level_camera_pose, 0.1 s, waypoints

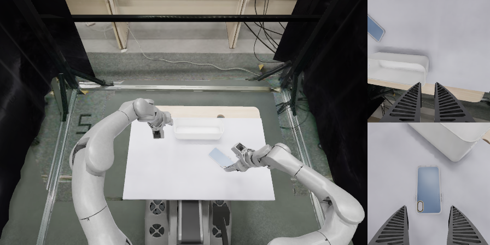R 275 1256 437, -25 94 24, 70 0 72, 93. L -68 1134 607, 21 92 33, -98 22 1, 29. Camera 1314, 1 88 48, 100 -1 0
R569814359475594524570500572093 L483784402521592533402522501029

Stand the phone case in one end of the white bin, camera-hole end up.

R569814359475594524570500571095 L483783402521592533402522501030
